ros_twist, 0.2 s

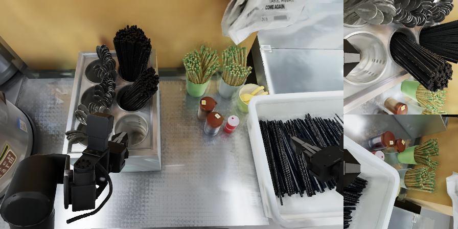R 360 -294 239, 74 35 -58, 43 -90 0, 0. L 376 196 252, 70 -18 -69, -24 -97 1, 0. Camera 155 62 864, 43 -1 -90, -1 -100 0

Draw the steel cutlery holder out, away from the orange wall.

right_twist: {linear: {x: 0.158, y: 0.217, z: -0.016}, angular: {x: -0.02, y: -0.02, z: 0.19}}
right_gripper: {position: 0.000}
left_twist: {linear: {x: 0.024, y: -0.011, z: 0.008}, angular: {x: 0.07, y: 0.31, z: -0.11}}
left_gripper: {position: 0.000}
